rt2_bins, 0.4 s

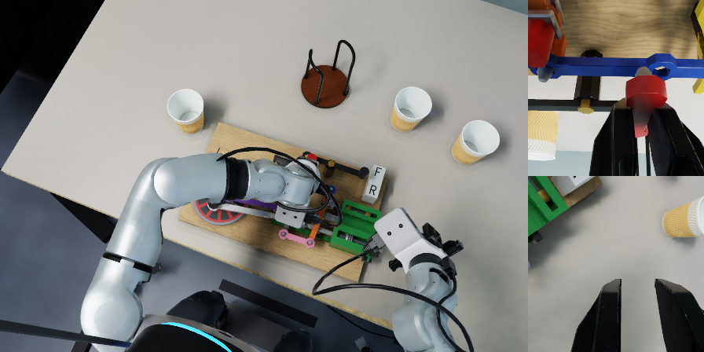R 329 -204 170, 69 10 -71, 67 -45 59, 19. L 374 9 90, 49 2 -87, -9 100 -2, 10. Camera 61 -52 944, 30 14 -94, 43 -90 0

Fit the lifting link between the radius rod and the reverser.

0 131 122 128 104 122 128 194 127 129 128 126 128 128 255
